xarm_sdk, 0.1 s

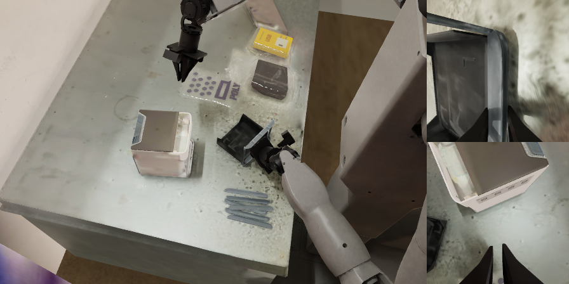R 609 -169 233, 13 48 -87, 96 -26 0, 9. L 343 -87 17, 37 -51 -78, -69 40 -60, 18. Camera 352 528 1058, 12 -51 -85, -98 -22 0
right.set_servo_cartesian([608.9, -169.3, 232.6, 179.9, -29.9, 74.8])
right.set_gripper_position(89)
left.set_servo_cartesian([343.1, -86.7, 16.6, -142.4, -11.7, -129.0])
left.set_gripper_position(166)

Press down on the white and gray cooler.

right.set_servo_cartesian([609.3, -168.0, 235.5, 179.7, -30.6, 75.0])
right.set_gripper_position(94)
left.set_servo_cartesian([343.1, -86.7, 16.6, -142.4, -11.8, -129.0])
left.set_gripper_position(0)
